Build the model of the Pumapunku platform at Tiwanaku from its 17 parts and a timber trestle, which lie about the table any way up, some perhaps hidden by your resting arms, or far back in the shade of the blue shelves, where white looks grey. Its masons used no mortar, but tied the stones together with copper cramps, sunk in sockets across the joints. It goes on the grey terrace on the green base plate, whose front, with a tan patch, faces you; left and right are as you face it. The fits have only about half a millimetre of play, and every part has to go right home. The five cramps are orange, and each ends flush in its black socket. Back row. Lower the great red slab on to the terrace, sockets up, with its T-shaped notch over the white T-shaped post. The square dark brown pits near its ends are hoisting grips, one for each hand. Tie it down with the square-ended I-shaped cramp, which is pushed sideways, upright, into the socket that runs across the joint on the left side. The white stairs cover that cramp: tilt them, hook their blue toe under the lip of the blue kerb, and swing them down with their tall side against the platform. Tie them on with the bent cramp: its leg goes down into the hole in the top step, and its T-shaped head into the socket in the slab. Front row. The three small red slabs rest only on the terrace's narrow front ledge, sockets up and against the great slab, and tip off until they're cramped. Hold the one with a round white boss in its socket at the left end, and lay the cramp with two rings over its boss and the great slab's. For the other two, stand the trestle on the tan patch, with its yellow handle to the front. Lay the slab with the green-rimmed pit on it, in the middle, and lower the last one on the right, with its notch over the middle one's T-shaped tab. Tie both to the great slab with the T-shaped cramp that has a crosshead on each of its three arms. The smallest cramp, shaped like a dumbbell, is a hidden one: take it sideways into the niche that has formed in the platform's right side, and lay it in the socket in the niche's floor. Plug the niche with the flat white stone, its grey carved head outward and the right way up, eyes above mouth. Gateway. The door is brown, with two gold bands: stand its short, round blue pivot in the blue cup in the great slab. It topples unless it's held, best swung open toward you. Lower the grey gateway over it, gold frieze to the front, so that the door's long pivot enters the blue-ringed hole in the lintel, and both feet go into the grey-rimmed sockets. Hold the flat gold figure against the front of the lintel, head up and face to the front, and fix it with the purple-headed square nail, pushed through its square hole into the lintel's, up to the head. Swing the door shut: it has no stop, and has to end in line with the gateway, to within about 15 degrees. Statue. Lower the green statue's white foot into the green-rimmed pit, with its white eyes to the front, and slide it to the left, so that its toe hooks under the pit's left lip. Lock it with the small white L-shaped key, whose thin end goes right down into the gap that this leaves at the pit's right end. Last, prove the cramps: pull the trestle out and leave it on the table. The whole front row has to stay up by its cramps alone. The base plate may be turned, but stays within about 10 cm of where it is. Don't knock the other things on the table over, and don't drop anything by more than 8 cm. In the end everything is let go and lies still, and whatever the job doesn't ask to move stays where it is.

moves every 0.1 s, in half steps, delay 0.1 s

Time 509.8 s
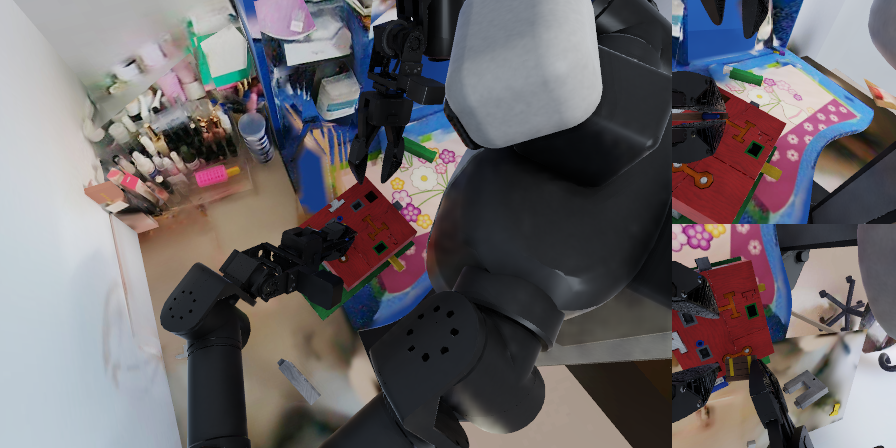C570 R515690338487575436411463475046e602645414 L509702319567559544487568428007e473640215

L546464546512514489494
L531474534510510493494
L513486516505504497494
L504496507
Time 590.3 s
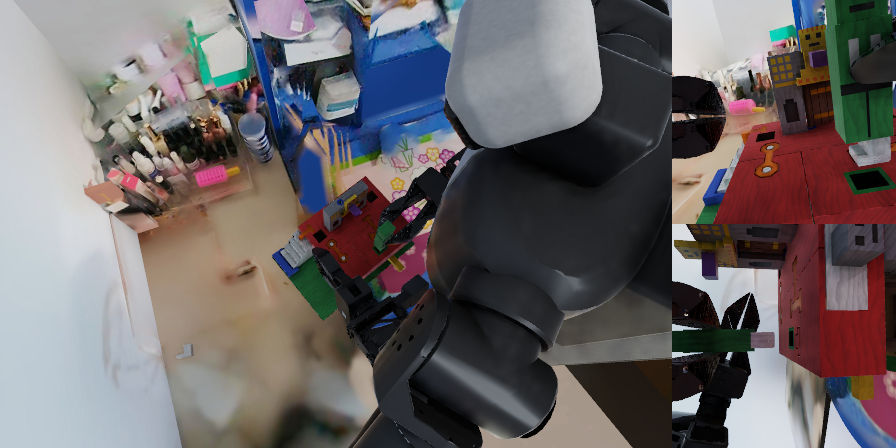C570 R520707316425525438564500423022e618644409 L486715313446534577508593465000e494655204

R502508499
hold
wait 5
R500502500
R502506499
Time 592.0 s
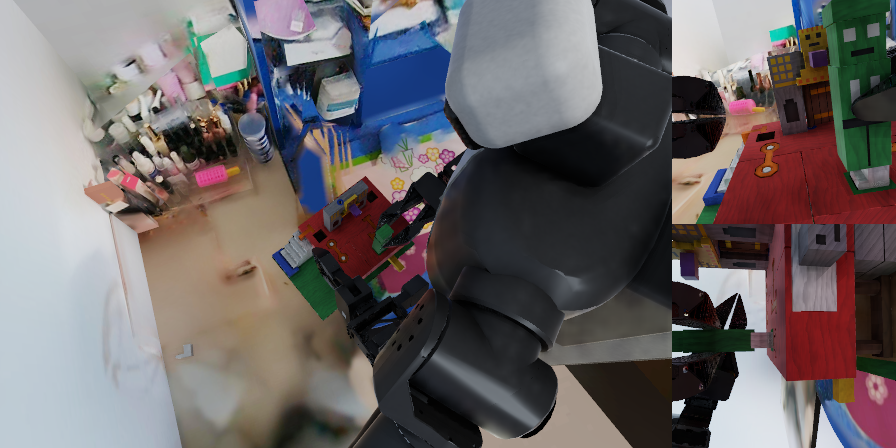C570 R520711316425525439563500423022e618647407 L486715313446534577508593465000e494655204

R500504500
hold
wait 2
R500508500500502500490
R500516500
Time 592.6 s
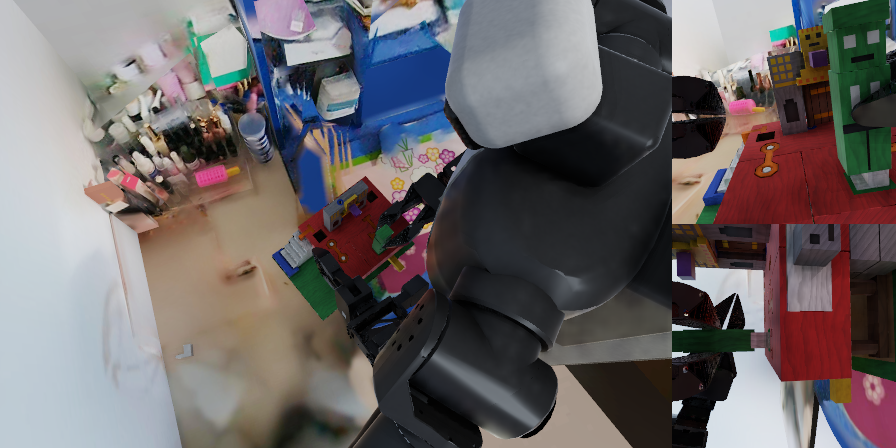C570 R520712316425525439563500423022e617648407 L486715313446534577508593465000e494655204

R503518501
R503518501
R499512498
R496506497
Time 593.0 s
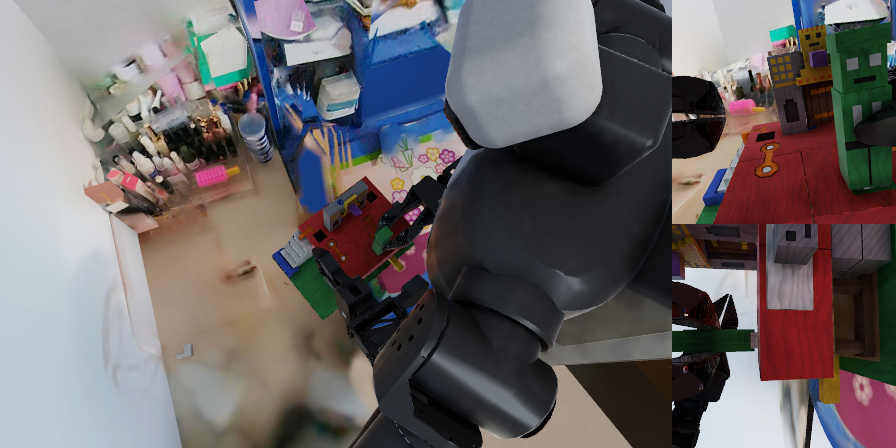C570 R520715316425525439563500422022e617649406 L486715313446534577508593465000e494655204

R496502496
R496502496
R493500495
R493500495
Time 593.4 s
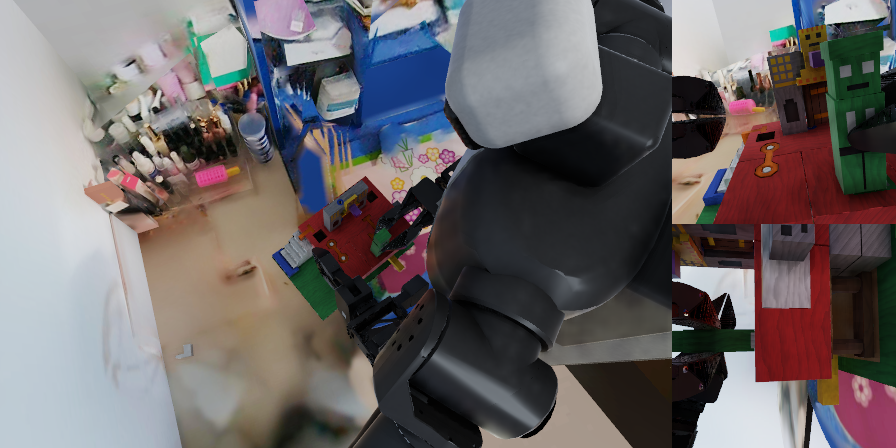C570 R519716315425525439563500422022e617650405 L486715313446534577508593465000e494655204

R496500496
hold
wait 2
R499500498500500500514
R500500500500500500508
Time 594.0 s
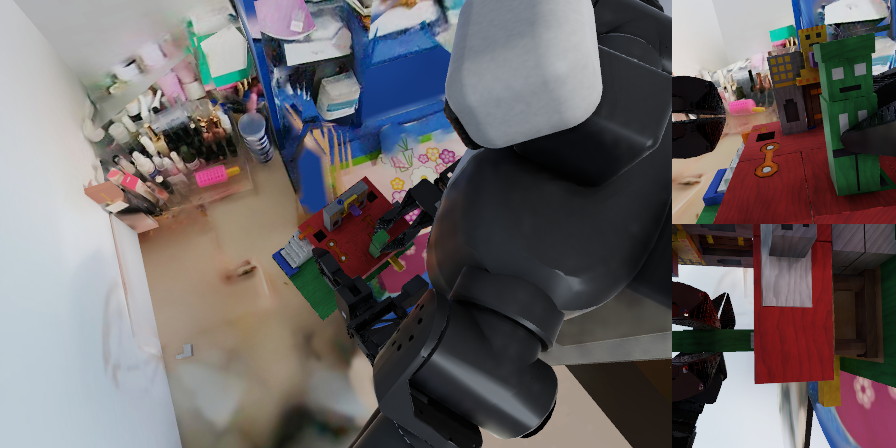C570 R518716314425525439563500422022e616651405 L486715313446534577508593465000e494655204

R500500500500500500506
hold
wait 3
R508496507
R516494514
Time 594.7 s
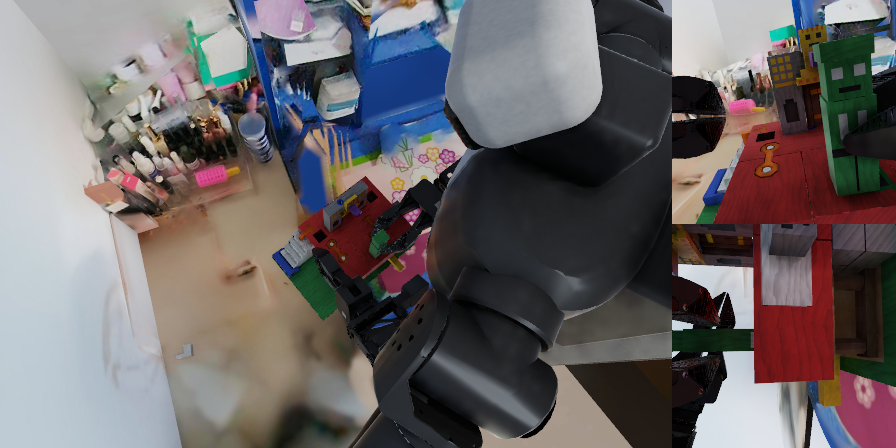C570 R518715314425525439563500422029e617650405 L486715313446534577508593465000e494655204

R527494522
R535494525
R531494522
R527496518
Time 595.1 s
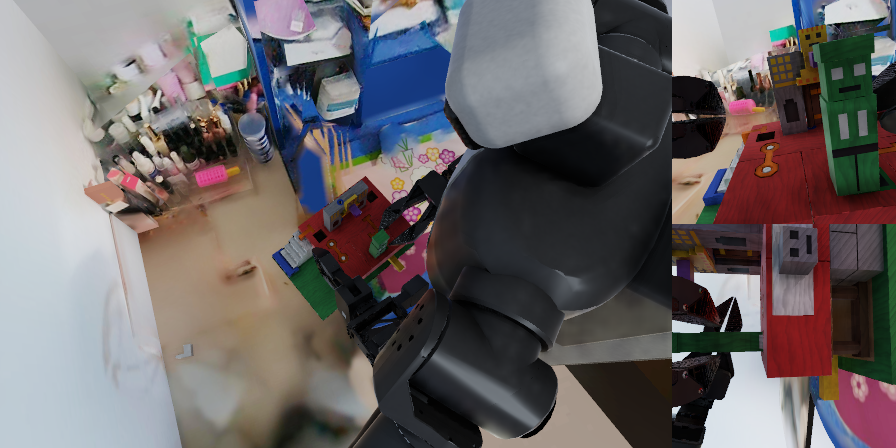C570 R523713319425525439563500422029e619646407 L486715313446534577508593465000e494655204

R515498508
R506502504
hold
hold
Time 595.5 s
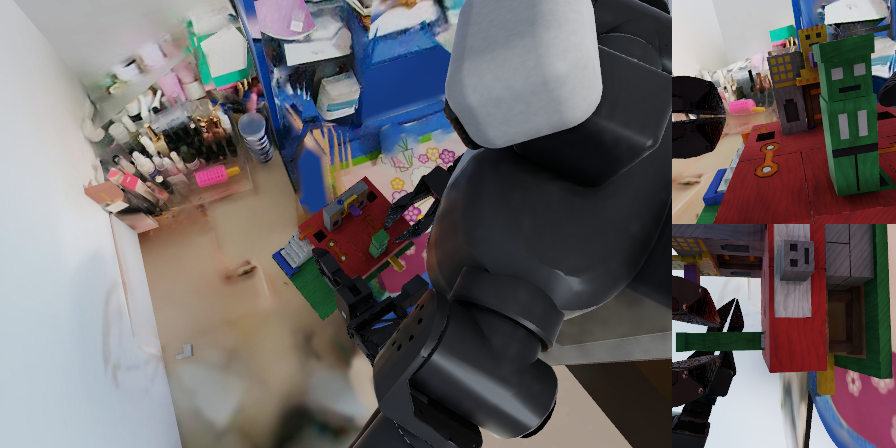C570 R525713320425525439563500422029e620644408 L486715313446534577508593465000e494654204

L479508488490502498520
L459516476482502496520
L427518458472502494516
L411522448467504492506
L392516440463504494500
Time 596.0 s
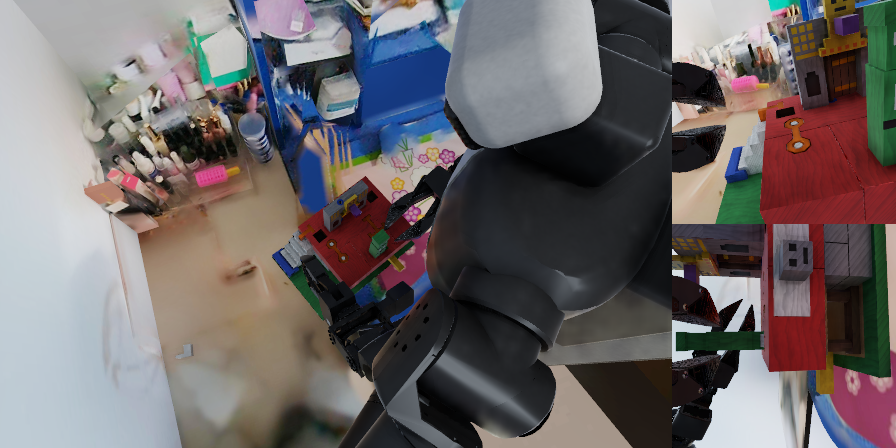C570 R526713320425525439563500422029e620644408 L478720307451549572512585449018e489645200

L388516438459504494500
L386508439459502494500
L386508439459502494500
L386506439460502496500
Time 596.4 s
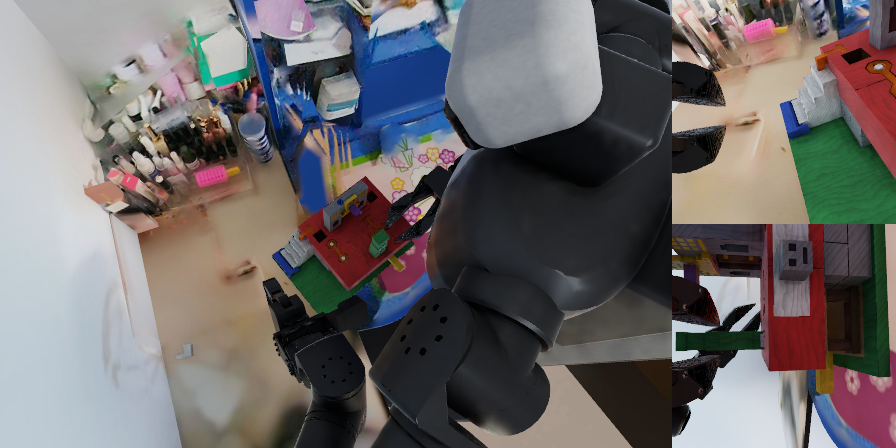C570 R526713320425525439563500422029e620644408 L459726294459573554517564425019e485627194

L387502436460502496500
L388502433459502494500
L386500430458502492500
L388500429458500492500
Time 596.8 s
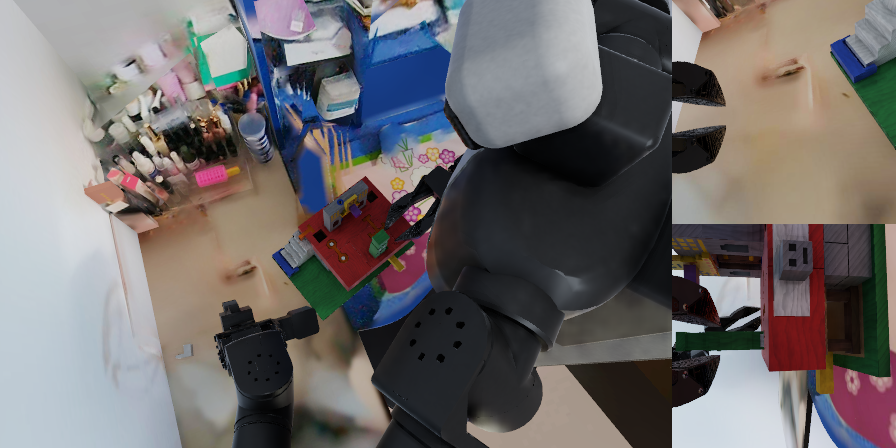C570 R526713320425525439563500422029e620644408 L439730279467590528518536408019e483621194

L389500431458500492500
L402504439462502492500
L410506447466500495500e471538544
L444522470481500498500e483538533
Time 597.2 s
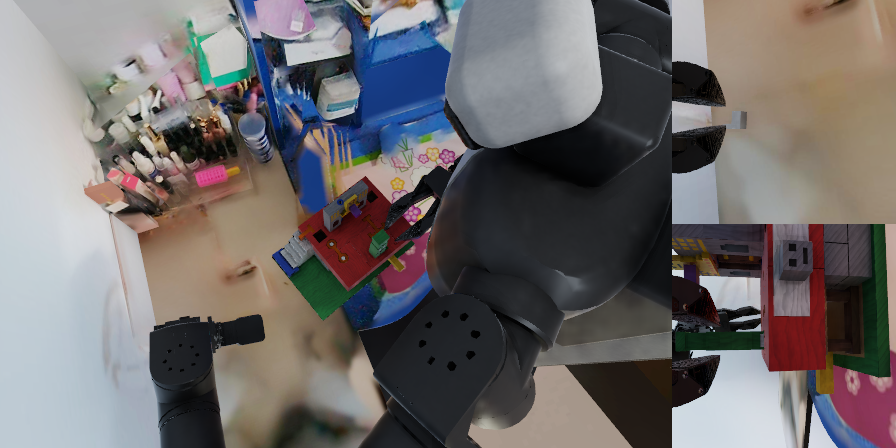C570 R526713320425525439563500422029e620644408 L420731264474597500518505402019e477624201

L472536494
L494528496
L498510496
hold
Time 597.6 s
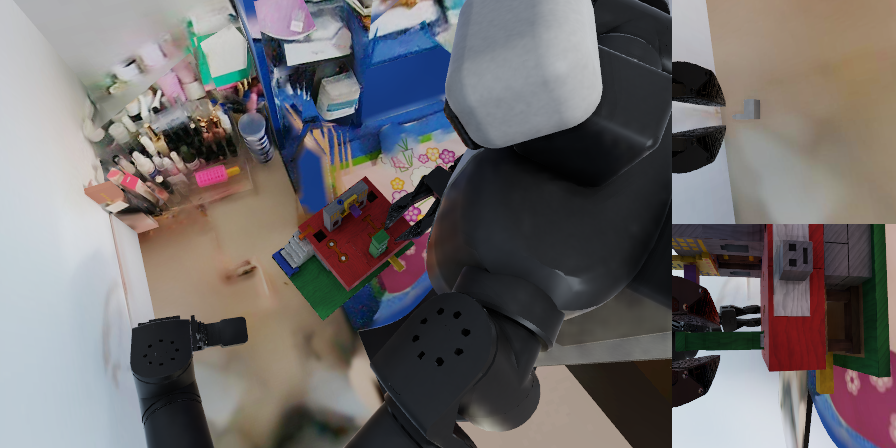C570 R526713320425525439563500422029e620644408 L414736262474596495518500402019e474629205

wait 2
L496520497
L492540497
L493548495
L491546496
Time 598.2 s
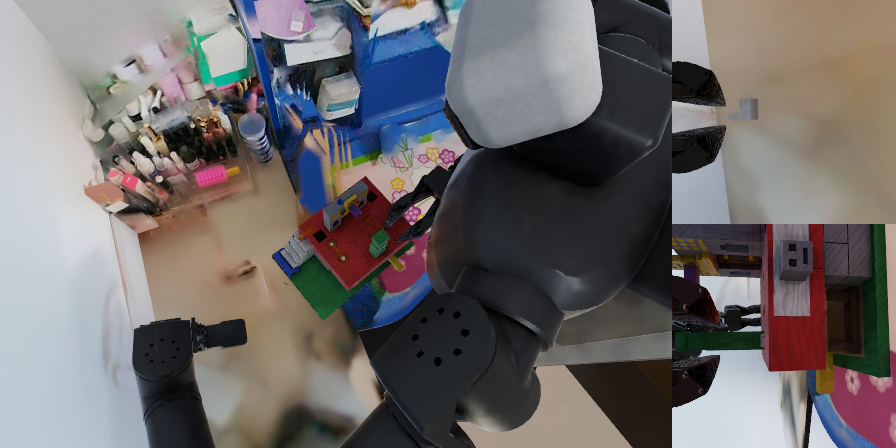C570 R526713320425525439563500422029e620644408 L413741262474596496518500402019e474631207

L494536496
L496526497
L497514499499498498481
L499504498499498498481
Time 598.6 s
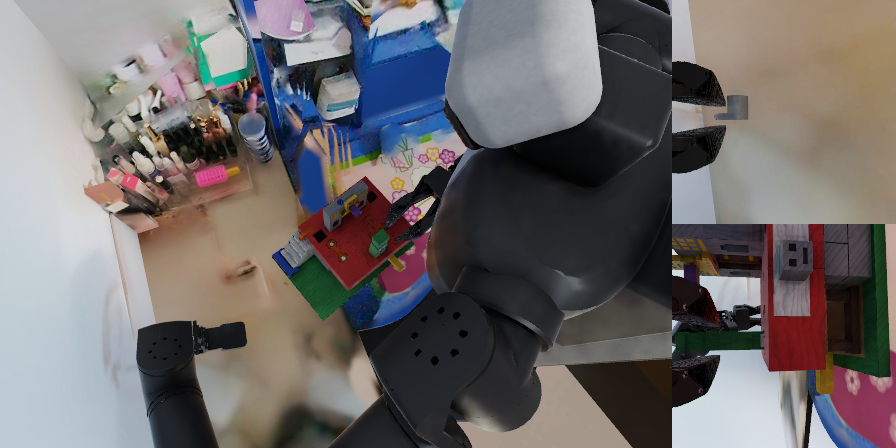C570 R526713320425525439563500422029e620644408 L411748261474597495518500402016e473634210

L500500500500500500488
L500498500500500500494
L499498498500500500494
L500498500500500500494
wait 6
R508484516502498499500 L499478498
R515470530504498500500 L499458498
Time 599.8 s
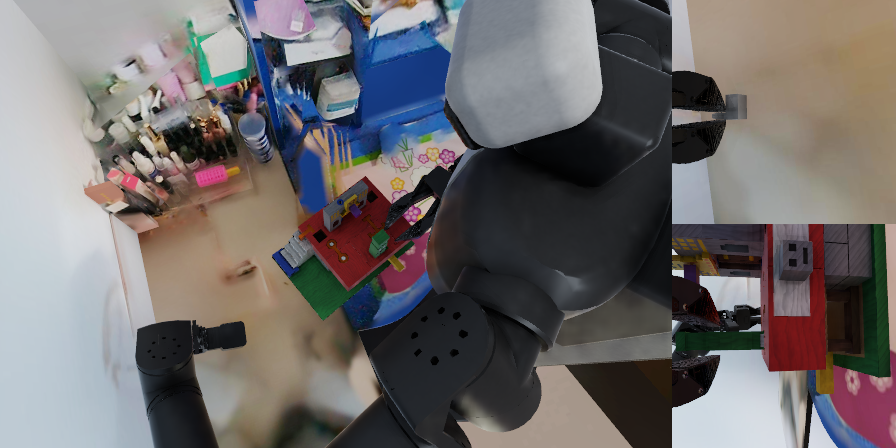C570 R526713321425526439563500422029e621642409 L412747261475597495519499402007e473634210

R523448551509496500500 L518438513508504494493
R529430562513492498500 L540430527514510488493
R533416566515490499500 L562434534521514483493
R536408563516488501500 L582442542525516478493
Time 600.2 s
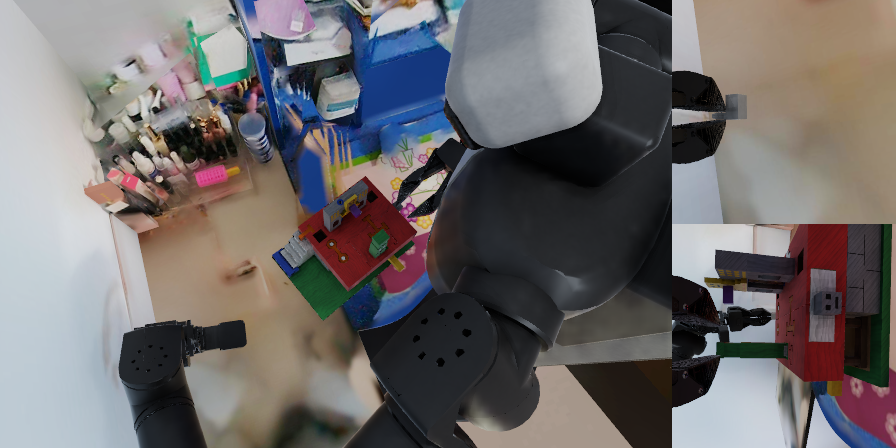C570 R532701331428531438566504425029e624623414 L419736264482598503514505401007e475628205

R538406557520484499500 L589446543527514478493
R534404554522480500500 L591446544526510480493
R527404554527474500500 L591450544526508480493
R522410556535470498500 L596454548525508478493
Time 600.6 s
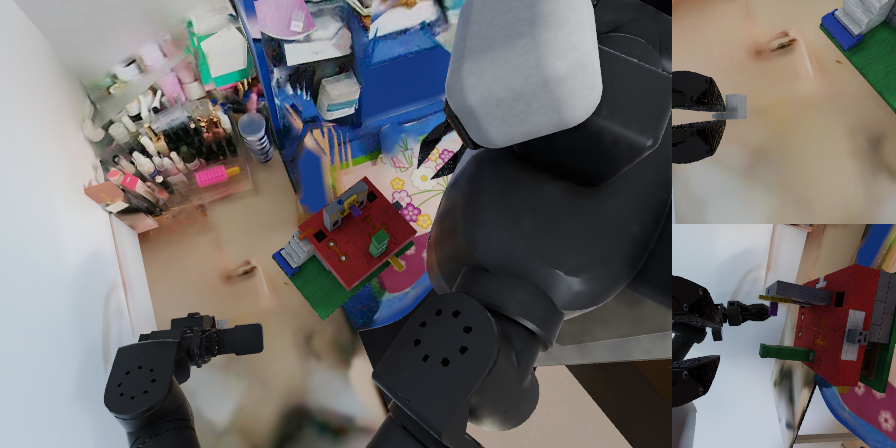C570 R540681343437540433576513436029e626591413 L438724274499597523508523403007e479621198

R501422551539464498500 L595462551525506478493
R488438547540458495500 L598464556525506478494
R467452528541454497500 L598468556524506477494
R453464513539452498500 L599468558524506477494
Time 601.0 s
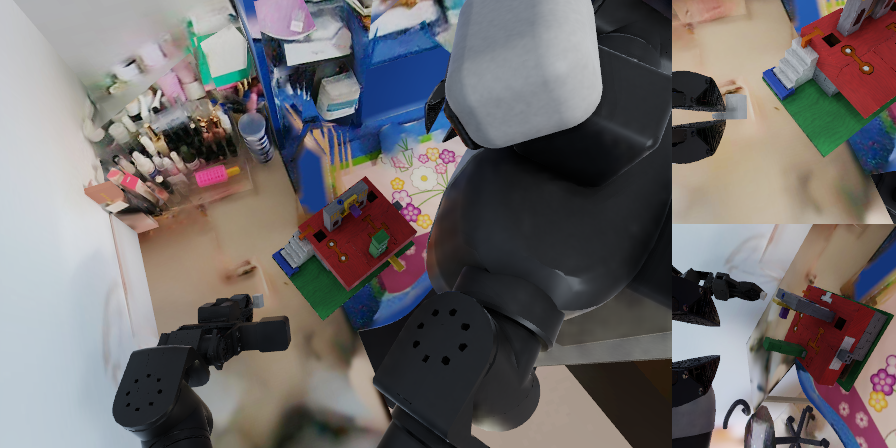C570 R541667352459561432591522465029e623566403 L457716286516590541509540409007e482618194

R450476485533452503500 L599466558522506478494
R449492470530454507500 L599462558521506476494
R453514461529454512500 L597460559521506476494
R453528461529454517500e408524549 L596458561521508476494
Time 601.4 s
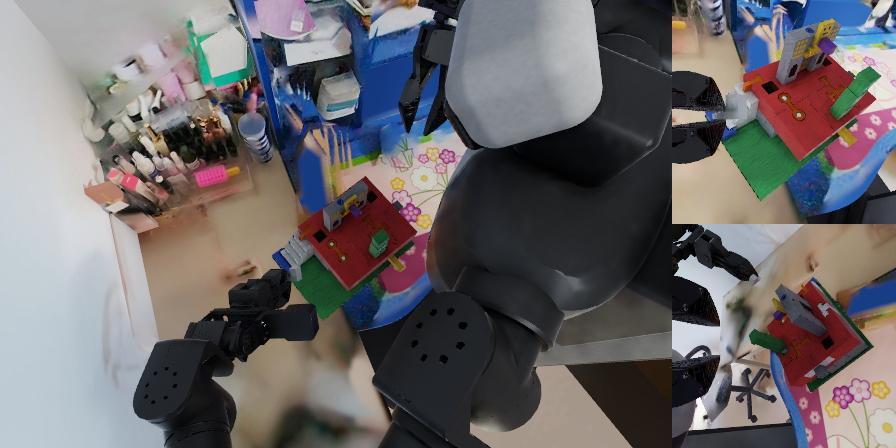C570 R532665351479577440596528503029e613567408 L477708298531578554514553416007e482618194

R455542460527454513500e370498532 L597460568519510475493
R451554460529454512500 L592466572518510473494
R455556446521458510500 L589478578514510475494e486568534
R464554433514462506500 L585490580511510477494e488582544
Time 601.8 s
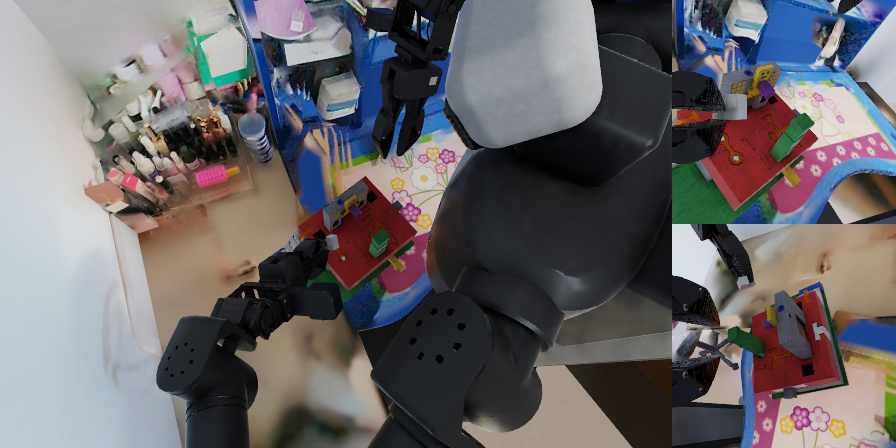C570 R522674343488587452585533540029e589567413 L496700312548563561519560422007e479624199

R478548451507478501500 L574496581512508479494
R491542469502492499500 L568504573507508483494
R495524489 L549506554503504487494
R501506497 L539504537502504490494
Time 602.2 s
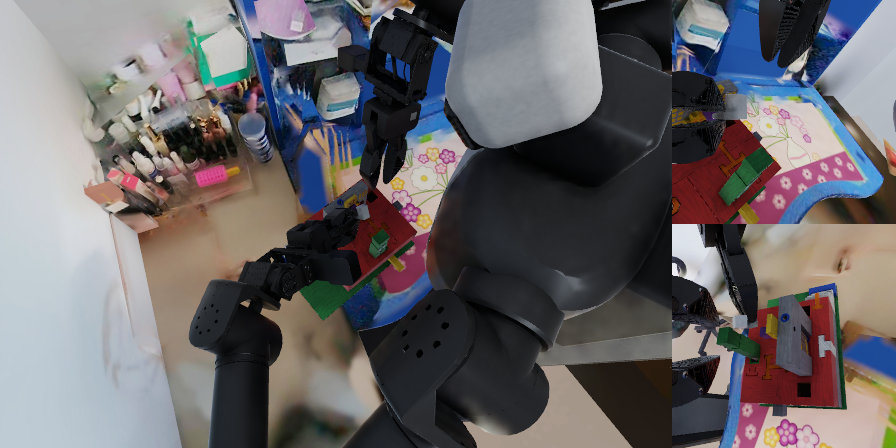C570 R518683334493589455579532553029e568566409 L510699327559552561523562425007e477638208

L518506518
L506502508
hold
hold
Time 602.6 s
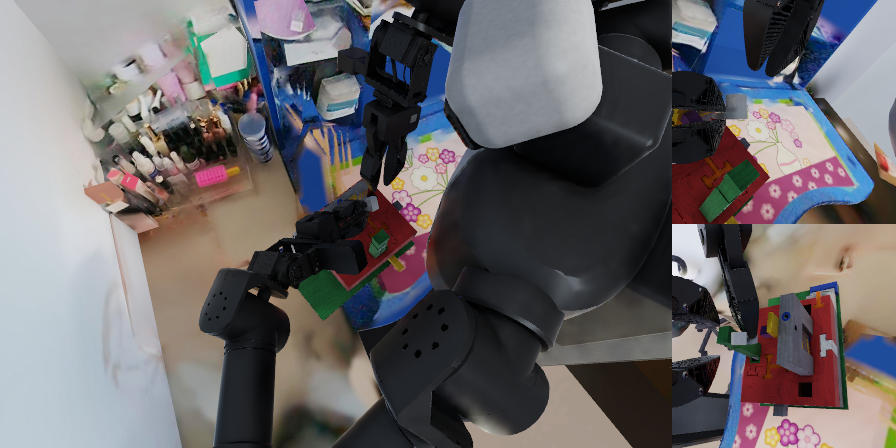C570 R518684334493589455579532553029e566567409 L514699330562550560523562425007e476642211

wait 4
R496518491500502500492
R495536480500502500492
R503542474499498498494
R504540476
R500532482
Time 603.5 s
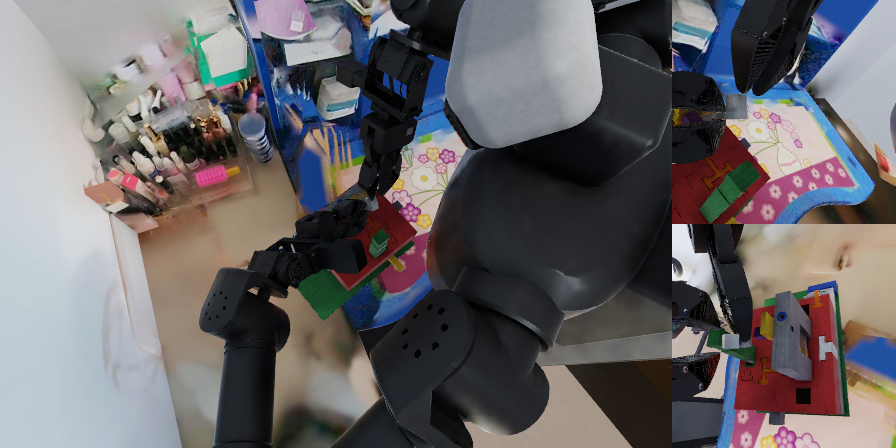C570 R516690331492589455579533552022e560569408 L514699331562550560524562425007e476642211

R502524486
R501512493500500500478
R503504496500500500478
R503500496500500500485
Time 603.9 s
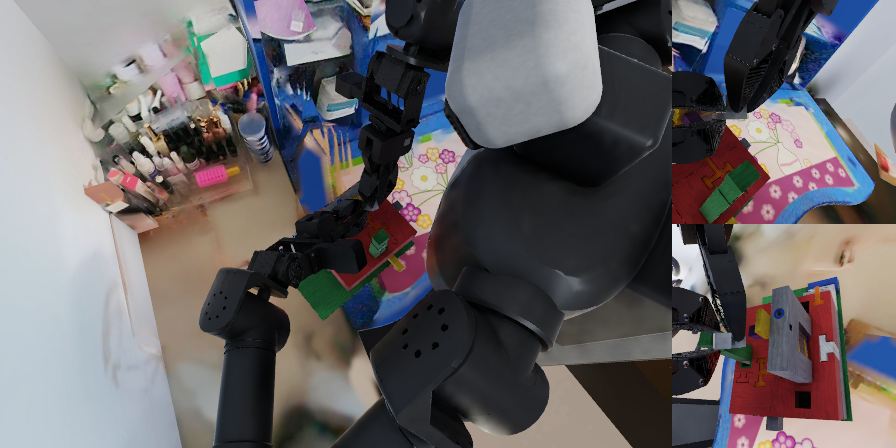C570 R516694329492589456579533552015e555572407 L514700331562550560524561425007e476642211

R503500496500500500485
R503500496499498498485
R503500496
R503500496
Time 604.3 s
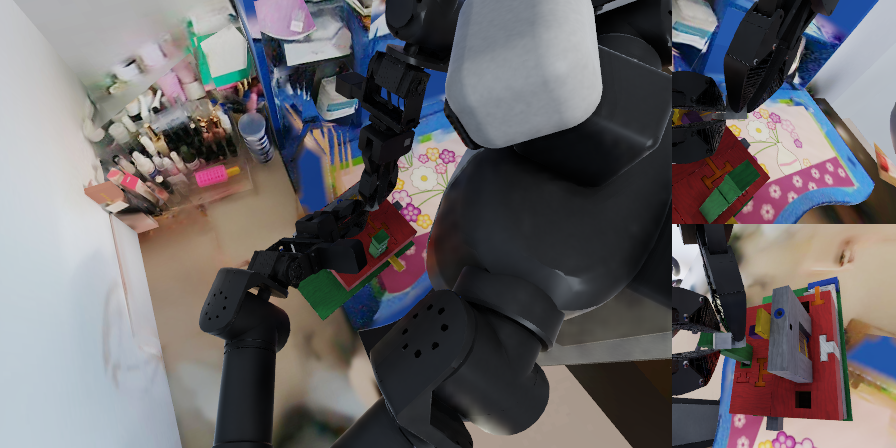C570 R516694329492589456579533552015e555572407 L514700330562550560524561425007e476642211

R503500496
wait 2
L500500500500500500514
L500500500500500500507
hold
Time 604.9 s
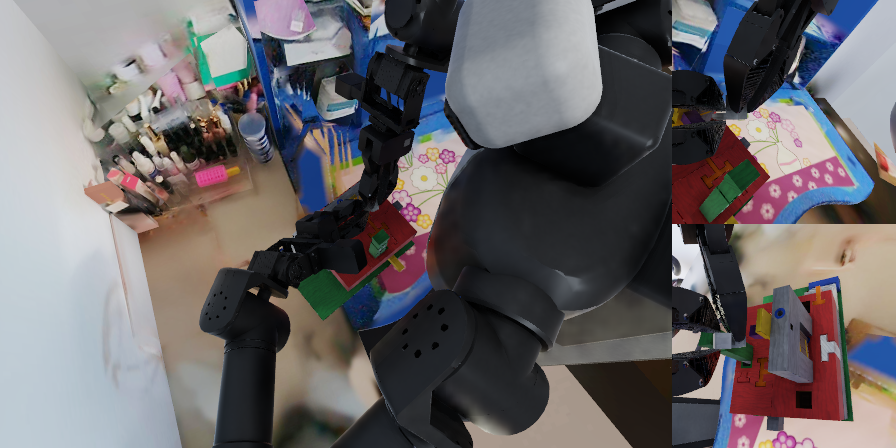C570 R516694329493589455579533552016e555572407 L514700330562550560524561425011e476642211

R498502505
R497502504
R499502503
L492494493
L483488484
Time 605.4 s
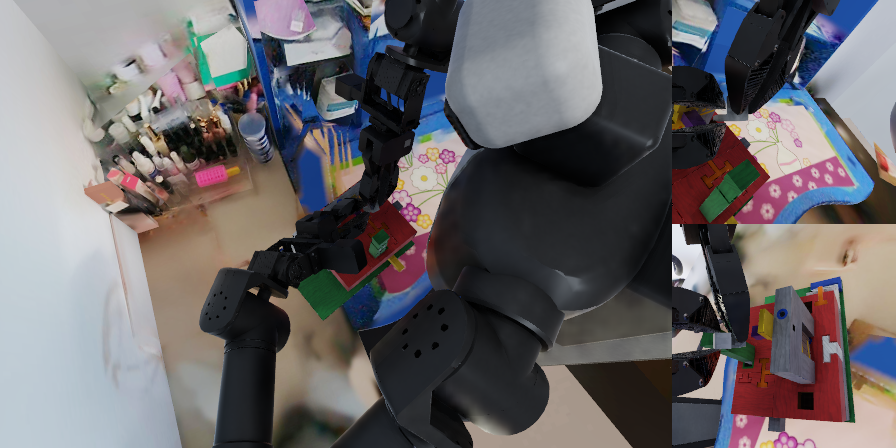C570 R517694328493589455579533552016e555572407 L514699330562550560524561425014e476642211

L470480472
L462474465
L464478469
L472484476
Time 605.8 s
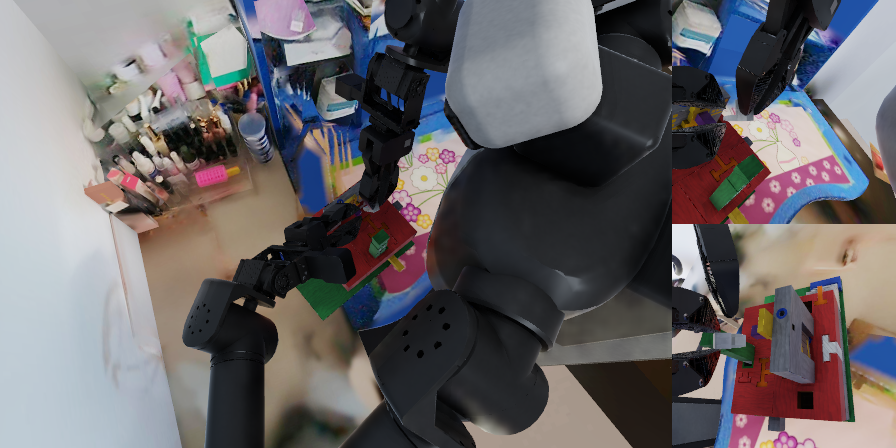C570 R517694329493589455579533552016e555572407 L509695325562550560524561425014e477638208

L487492487
L493498495
hold
hold
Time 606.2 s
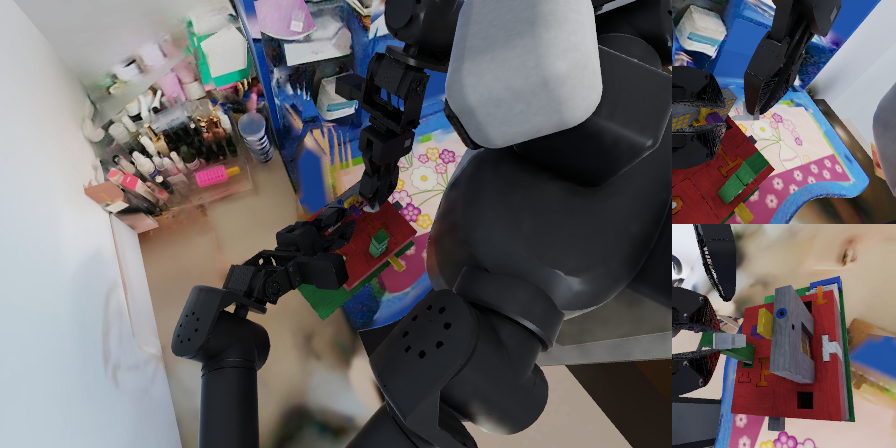C570 R517694329493589455579533552016e556572408 L506693323562550560524561425014e477635206

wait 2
R509490513495510498490
R518480527487520497490
R531466543480530496490
R539456552478536496490
R545454554476542496490
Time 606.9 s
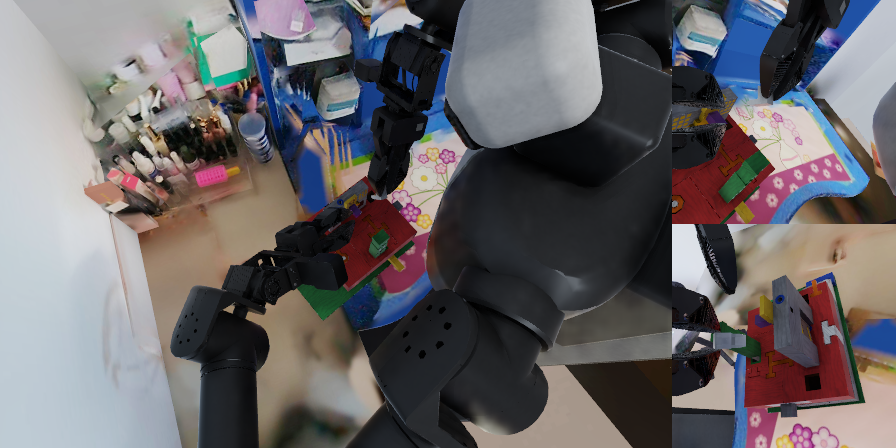C570 R522689335487584448587535535016e572573414 L506693323562550560524561425014e477635206

R546454551476542496490
R540468540473542496490
R530480532470544499490
R517510512468546498490
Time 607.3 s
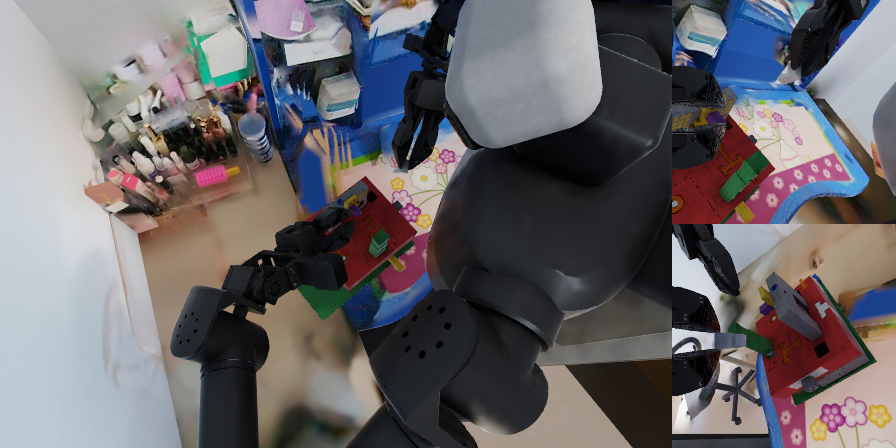C570 R531682344473574438593536501016e604579417 L506693323562550560524561425014e477635206

R505540497466546495490
R498560465463544489490
R493574445462542488490
R485568431464542487490
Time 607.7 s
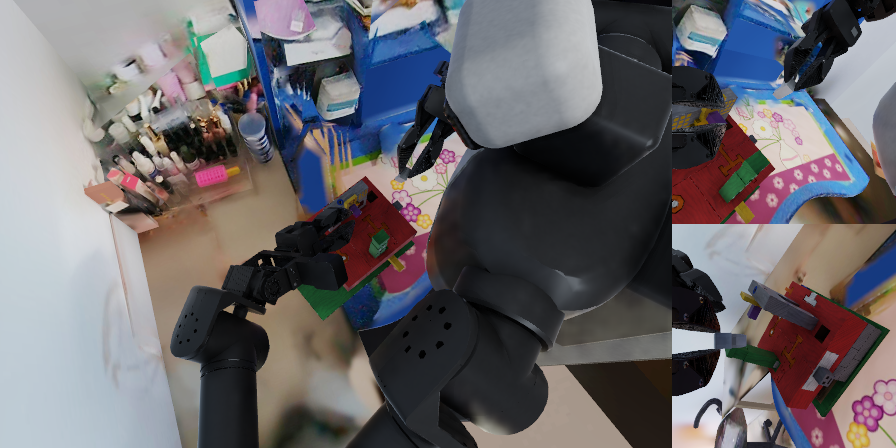C570 R530691341454560434589528463016e614593418 L506693323562550560524561425014e477635206

R483564430469544487490
R479550423471544488490
R480548420470544486490
R485544434478532491490
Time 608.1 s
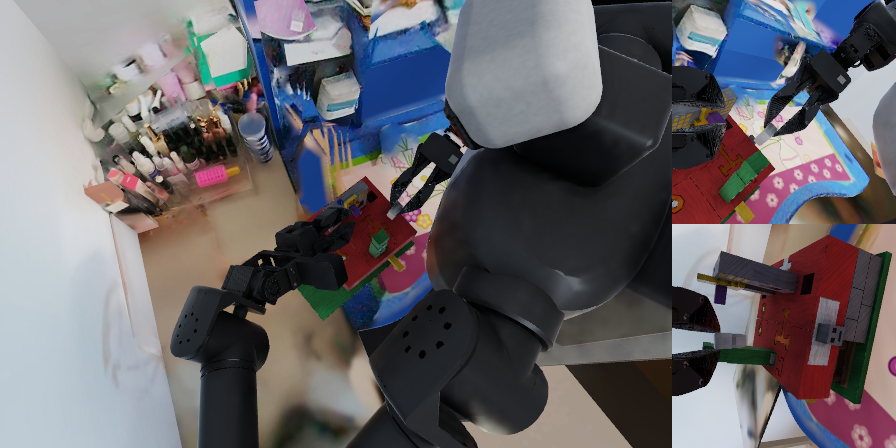C570 R526705328439552441573509432016e628626411 L506693323562550560524561425014e477635206

R492552453485522492490
R496548479493510495490
R500540491
R498522501
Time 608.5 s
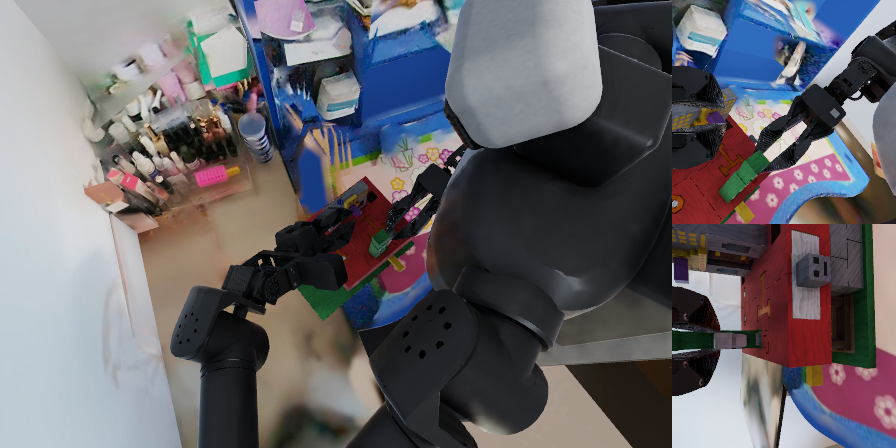C570 R525714320434550444564499423016e634643399 L506693323562550560524561425014e477635206

R497506499
R496498500
R496498500
hold
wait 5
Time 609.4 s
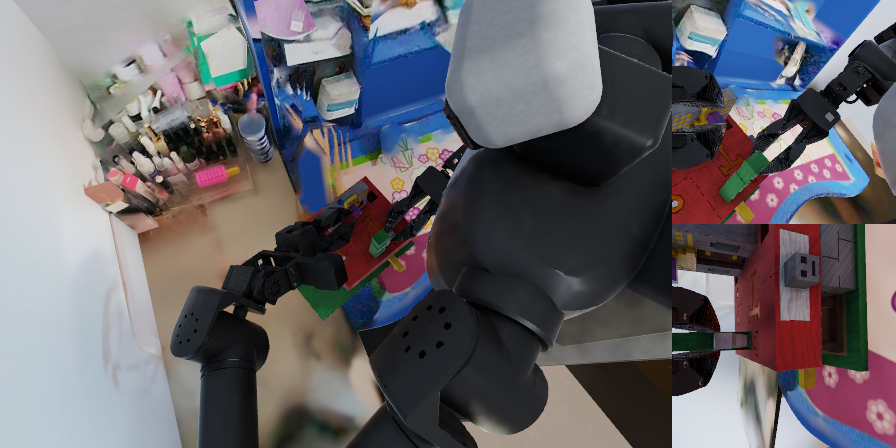C570 R525716320434550444564499423016e634644398 L506693323562550560524561425014e477635206

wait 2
Re488496513
R499500498e488496515
hold
R500502500502502499490
hold
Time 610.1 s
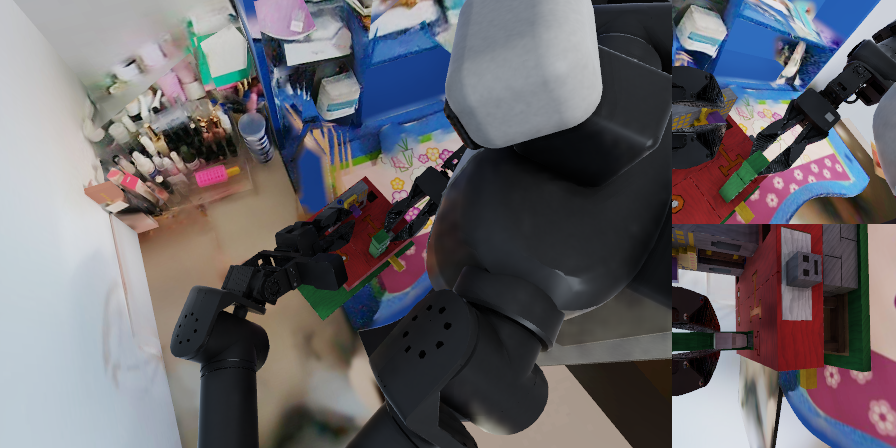C570 R525716320434550444564500423016e632644400 L506693323562550560524561425014e477635206

R500498496
Re488496513
Re487496513
hold
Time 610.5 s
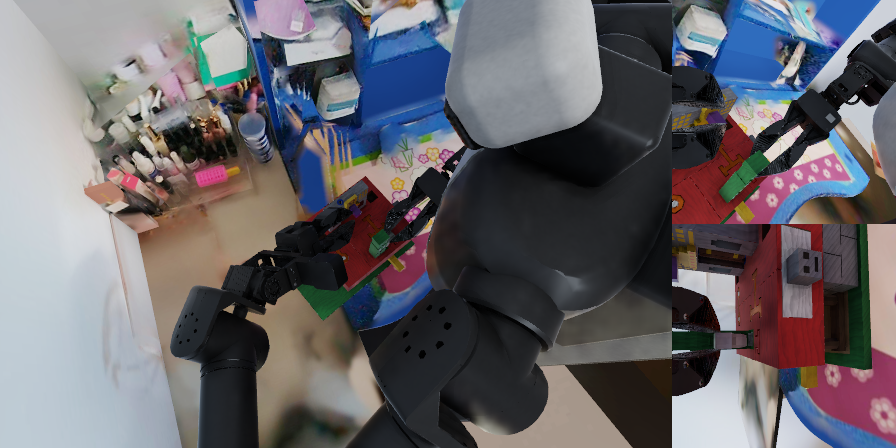C570 R524716319433550445563499423016e631644400 L506693323562550560524561425014e477635206

hold
R500502500
hold
hold
R498500501
